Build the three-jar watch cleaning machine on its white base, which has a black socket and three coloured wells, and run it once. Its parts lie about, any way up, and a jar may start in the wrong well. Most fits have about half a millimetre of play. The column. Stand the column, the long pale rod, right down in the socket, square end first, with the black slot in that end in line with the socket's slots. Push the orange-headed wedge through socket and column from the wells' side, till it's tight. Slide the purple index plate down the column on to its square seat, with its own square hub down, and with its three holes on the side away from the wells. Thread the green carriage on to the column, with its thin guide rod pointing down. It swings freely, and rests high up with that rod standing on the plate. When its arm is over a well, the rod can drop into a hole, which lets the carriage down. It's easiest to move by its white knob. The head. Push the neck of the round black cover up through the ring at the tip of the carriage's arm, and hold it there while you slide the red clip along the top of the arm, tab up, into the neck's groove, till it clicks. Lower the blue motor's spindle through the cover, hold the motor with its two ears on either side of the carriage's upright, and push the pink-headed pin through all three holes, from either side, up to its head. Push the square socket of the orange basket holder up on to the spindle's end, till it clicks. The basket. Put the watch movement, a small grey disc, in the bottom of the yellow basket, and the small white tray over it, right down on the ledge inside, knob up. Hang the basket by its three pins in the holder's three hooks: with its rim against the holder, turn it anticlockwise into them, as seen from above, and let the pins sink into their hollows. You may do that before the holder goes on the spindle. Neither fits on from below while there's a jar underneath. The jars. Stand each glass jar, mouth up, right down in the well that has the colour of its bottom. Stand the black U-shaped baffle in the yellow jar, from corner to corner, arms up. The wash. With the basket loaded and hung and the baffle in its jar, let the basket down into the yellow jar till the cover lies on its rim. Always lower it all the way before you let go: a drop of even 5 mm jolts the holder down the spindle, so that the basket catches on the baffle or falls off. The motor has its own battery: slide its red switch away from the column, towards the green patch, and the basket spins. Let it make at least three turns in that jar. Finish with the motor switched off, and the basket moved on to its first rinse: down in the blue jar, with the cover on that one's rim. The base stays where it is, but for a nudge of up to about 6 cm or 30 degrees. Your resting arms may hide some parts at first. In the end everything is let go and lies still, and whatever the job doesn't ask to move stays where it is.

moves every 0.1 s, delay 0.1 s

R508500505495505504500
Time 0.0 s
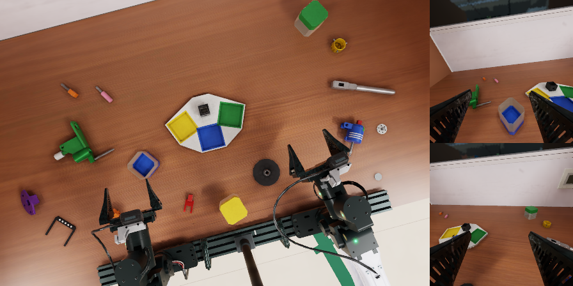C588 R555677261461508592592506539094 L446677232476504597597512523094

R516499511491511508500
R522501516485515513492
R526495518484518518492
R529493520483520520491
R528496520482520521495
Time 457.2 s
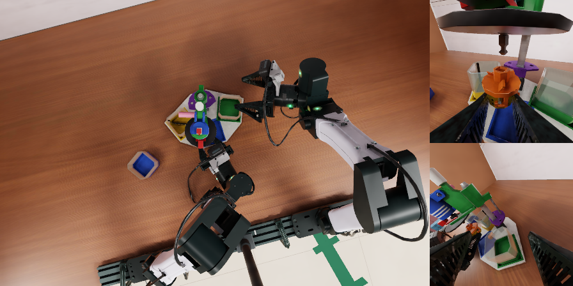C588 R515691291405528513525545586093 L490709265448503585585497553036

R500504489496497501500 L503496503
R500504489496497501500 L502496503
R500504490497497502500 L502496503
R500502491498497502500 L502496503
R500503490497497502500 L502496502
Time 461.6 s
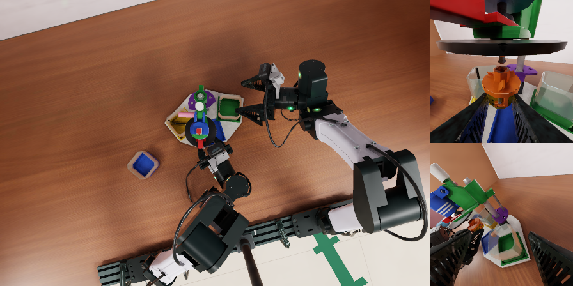C588 R515692288404528509522548585093 L489707266449501586586499551036

L502483501
L502485500
L502488500
L502487499
L502485499
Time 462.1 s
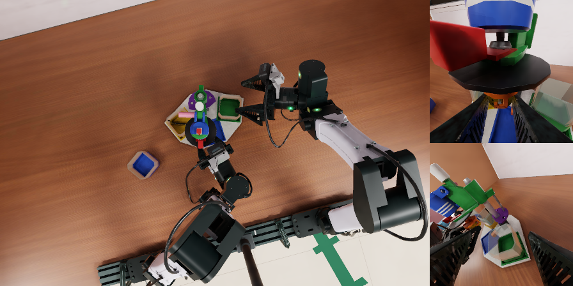C588 R515692288404528509522548585093 L490703266450501586586499550036

L503482499
L504479499503501497490
L504478499503501497490
L505477499503501497490
L505477499503501497490
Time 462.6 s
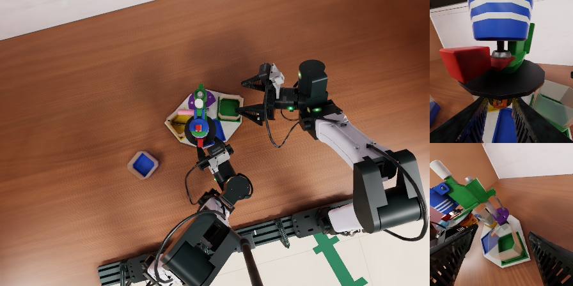C588 R515692288404528509522548585093 L489700266450502587587502550036

L505479500504501496490
L506479500506501495490
L508485503507500494490
L510491506507500494490
L510495507507500493490
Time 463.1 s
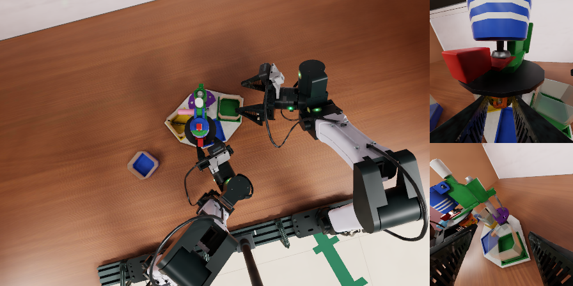C588 R515692288404528509522548585093 L489699266451503587587504549036

L510498507507500494490
L510500507506499495490
L509502507505499496490
L504504501502499499490
L499507496499499501490
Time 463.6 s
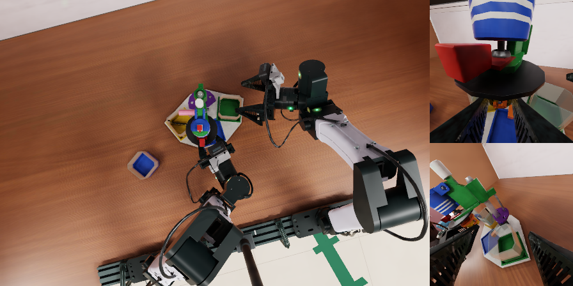C588 R515692288404528509522548585093 L491700267451501587587496549036

L499506496
L499506496
L500504497
L500504497
L500504497
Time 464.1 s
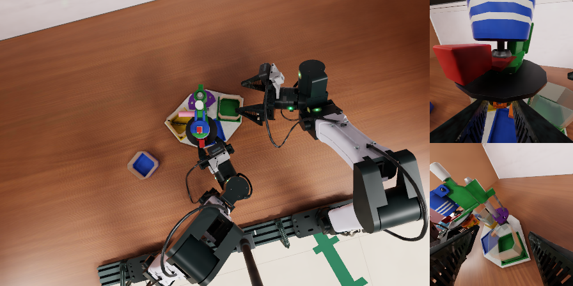C588 R515692288404528509522548585093 L490701267451501587587497549036

L501504497
L501504498
L501503498
L501504498
L501504498
L501504498
L501503498
L501503498
L502503499
L504502501500500499490
L504502501501500499515
L504500501501500499515
L504501501501500499510
L504501501
L507498493501499498500
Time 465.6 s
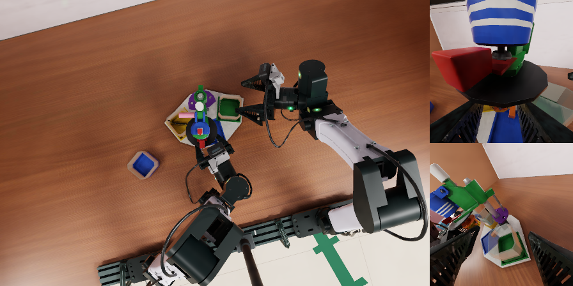C588 R515692288404528509522548585093 L490701267451501587587497549049

L511495484502499497500
L512494479502499497500
L513494477502499497500
L512494475502498497500
L513495472502498497500
